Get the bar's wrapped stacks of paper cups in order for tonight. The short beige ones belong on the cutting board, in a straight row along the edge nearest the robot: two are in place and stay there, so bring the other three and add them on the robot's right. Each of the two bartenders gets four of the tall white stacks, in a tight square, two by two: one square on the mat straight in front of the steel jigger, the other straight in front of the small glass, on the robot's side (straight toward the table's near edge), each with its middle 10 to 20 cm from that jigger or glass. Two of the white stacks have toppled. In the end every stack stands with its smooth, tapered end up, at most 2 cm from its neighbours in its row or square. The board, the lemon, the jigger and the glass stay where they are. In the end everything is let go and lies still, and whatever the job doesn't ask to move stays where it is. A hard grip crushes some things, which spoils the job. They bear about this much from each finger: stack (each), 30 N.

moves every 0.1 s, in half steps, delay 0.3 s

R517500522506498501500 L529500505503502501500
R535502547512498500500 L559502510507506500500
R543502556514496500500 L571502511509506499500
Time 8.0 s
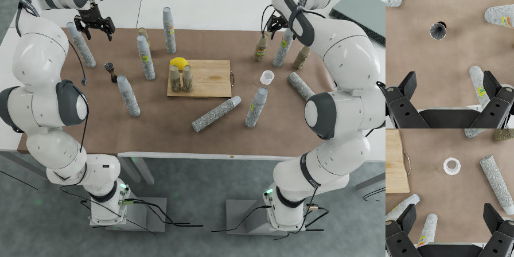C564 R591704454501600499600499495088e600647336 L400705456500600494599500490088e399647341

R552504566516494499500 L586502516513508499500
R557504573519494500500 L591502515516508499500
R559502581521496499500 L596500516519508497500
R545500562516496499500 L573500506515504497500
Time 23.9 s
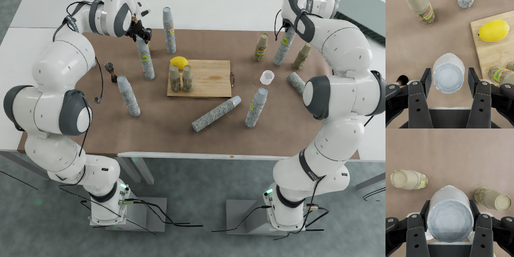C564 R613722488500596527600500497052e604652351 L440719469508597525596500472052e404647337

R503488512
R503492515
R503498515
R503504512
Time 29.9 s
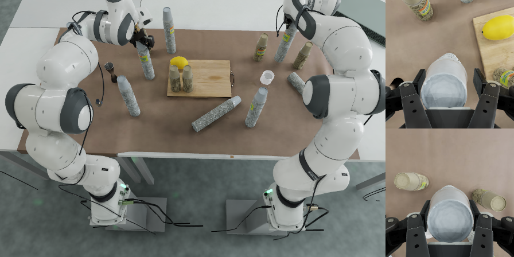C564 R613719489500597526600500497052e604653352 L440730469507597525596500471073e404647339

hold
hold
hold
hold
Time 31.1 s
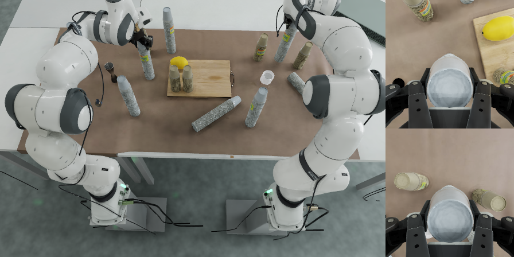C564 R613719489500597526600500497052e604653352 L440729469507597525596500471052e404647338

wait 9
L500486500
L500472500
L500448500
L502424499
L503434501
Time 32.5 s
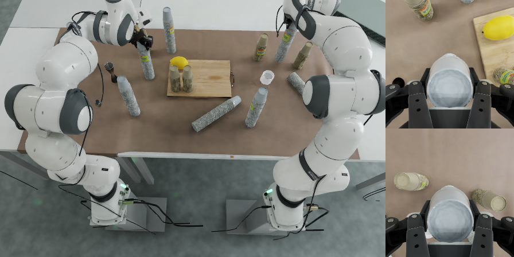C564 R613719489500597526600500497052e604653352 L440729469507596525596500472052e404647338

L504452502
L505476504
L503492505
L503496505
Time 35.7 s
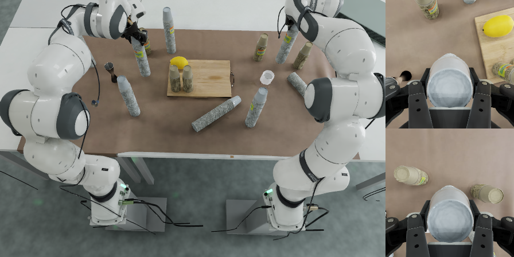C564 R614717484501597526600500497052e604650347 L434719466508597524596499472052e403646333

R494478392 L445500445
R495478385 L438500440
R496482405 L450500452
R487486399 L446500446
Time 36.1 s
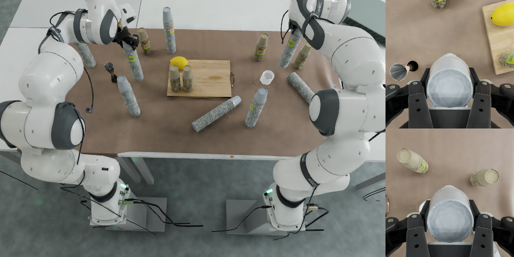C564 R614712472501596527600500497052e604646335 L426719459508597524596499473052e401645325

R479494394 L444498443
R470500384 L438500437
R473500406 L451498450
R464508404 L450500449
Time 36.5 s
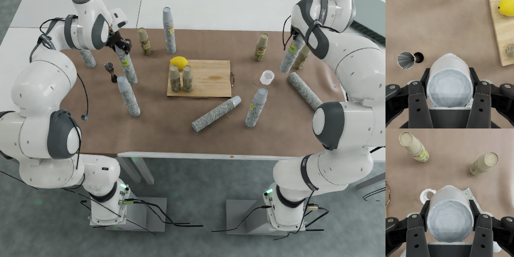C564 R613710462500596527600501497052e603645324 L419719453508597524596499473052e400645318

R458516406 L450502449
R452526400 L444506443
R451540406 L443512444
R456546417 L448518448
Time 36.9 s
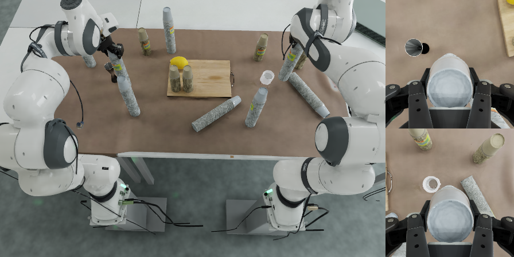C564 R610711451500597526600501499052e602644314 L412719447508597524596499473052e399646311

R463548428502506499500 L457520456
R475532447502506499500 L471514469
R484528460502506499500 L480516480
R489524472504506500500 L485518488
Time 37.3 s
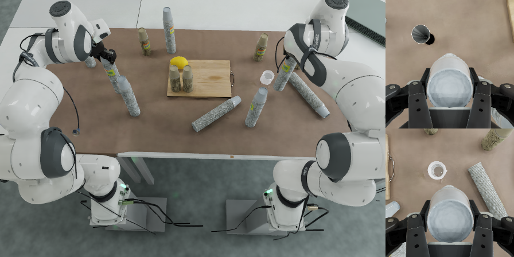C564 R604717440500597525600500500052e601645305 L404721440508597524596499473052e398647305

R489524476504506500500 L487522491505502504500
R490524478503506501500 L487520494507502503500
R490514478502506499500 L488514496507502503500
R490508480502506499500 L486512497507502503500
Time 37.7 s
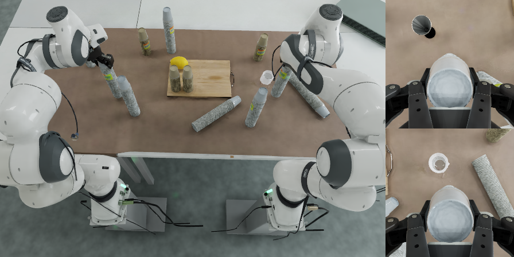C564 R602723437500597524600500500052e601645301 L402723437508597523596498472052e397648302

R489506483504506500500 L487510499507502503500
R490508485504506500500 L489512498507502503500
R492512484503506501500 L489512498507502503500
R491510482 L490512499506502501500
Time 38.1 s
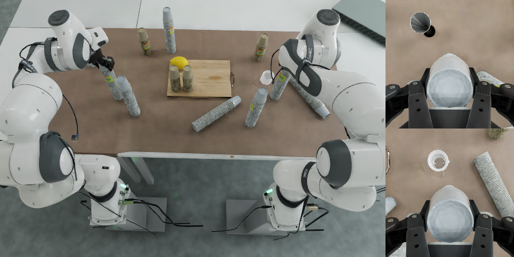C564 R602726436500597524600500500052e601646301 L402726437508597523596498473052e397648302

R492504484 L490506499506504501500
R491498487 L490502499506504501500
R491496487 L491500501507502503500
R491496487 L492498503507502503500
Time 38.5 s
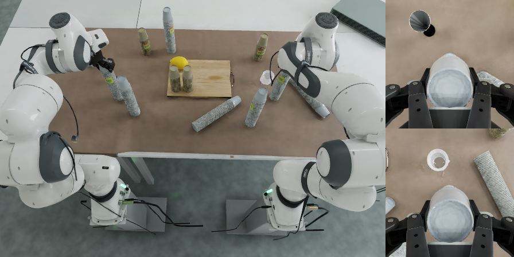C564 R602728436500597524600500500052e601646301 L402728437508597523596499473052e397648302

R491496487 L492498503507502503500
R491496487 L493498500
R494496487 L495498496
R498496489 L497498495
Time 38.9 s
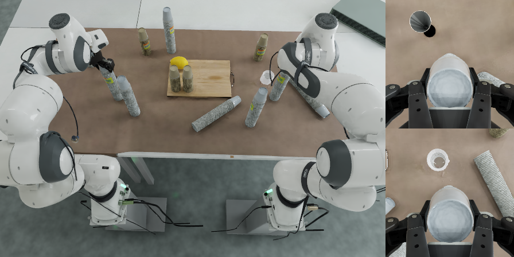C564 R602729436500597525600500499052e601646301 L402728437508597523596499472052e397648302

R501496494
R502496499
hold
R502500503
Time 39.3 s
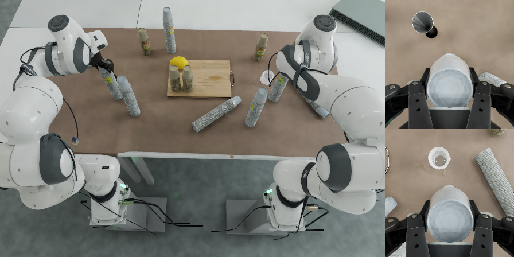C564 R601729434501597525600500497052e600646299 L401728437508596525596500471052e398648301

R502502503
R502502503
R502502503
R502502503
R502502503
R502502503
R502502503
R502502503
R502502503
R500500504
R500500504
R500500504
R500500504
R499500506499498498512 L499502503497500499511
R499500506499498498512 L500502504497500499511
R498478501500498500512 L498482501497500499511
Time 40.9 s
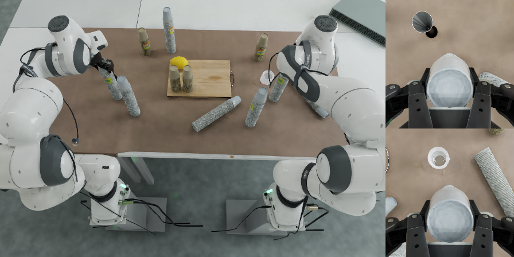C564 R601728433501597526600500497052e600646298 L401728436507596526596500471052e398648300

R498454494 L498464497
R491428479 L498444489
R487412461 L497430481
R472416437 L504426466
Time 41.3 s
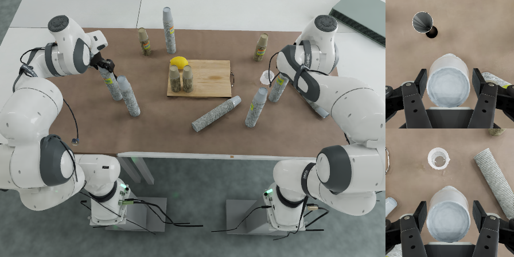C564 R601727434501596526600500497064e600646298 L401728436507596526596500471063e398648300

R459426417 L510428453
R449440407 L515432443
R440454400500502500519 L526440433
R436464396501502502519 L536446427
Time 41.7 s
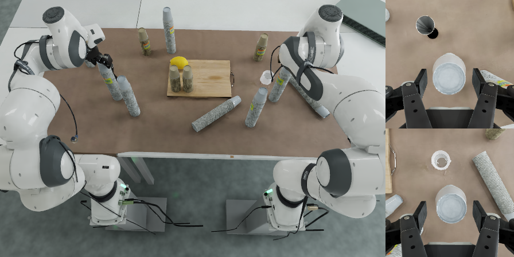C564 R600717432501597526600500498064e600647295 L401720436508597525596500471063e398648299

R433476393501502502519 L542452425
R432484391502502503507 L551462424500496500520
R432490391 L557470423499496498520
R433492393 L562478422499496498520
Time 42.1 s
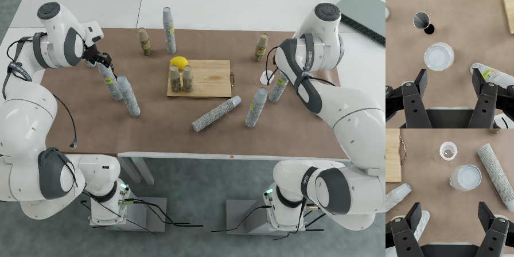C564 R592709422502597525600498498080e599650286 L404711429508597525595500469063e398651293

R434498395 L566490422500496496506
R438504400 L564498426500496496500
R444508410 L557504430500496496500
R453510421 L549508435500496496500
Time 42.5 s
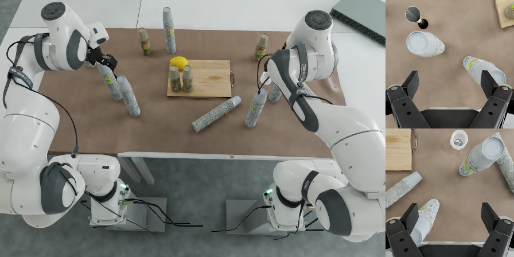C564 R582706411502597526600498499083e599655276 L410706421506597524595502469083e399654286

R472510437 L536506448501496494500
R478516448 L531510456501496494500
R480518451 L529514460500496493500
R480522454 L528516463498496494500
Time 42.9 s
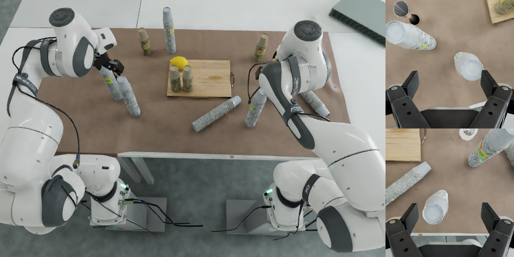C564 R573705402502597526600498499083e600659269 L417706415505597525595502469083e399657280

R480520454 L528516465500496496500
R482518454 L526514467501496494500
R485516455 L525512469501496494500
R486516457 L525510469501494494500
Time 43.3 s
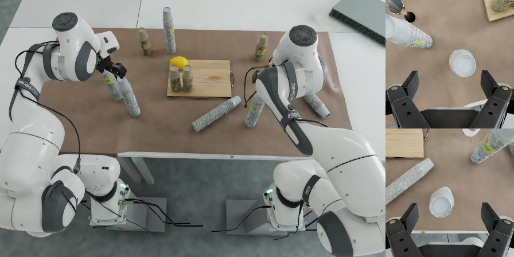C564 R570707399502597526600498499083e600660267 L419707413506597524595502469083e399658278

R486516457 L524510470503494493500
R490514459 L523508473504496495500
R495512463 L518506476504496495500
R497510466 L516504478504496495500
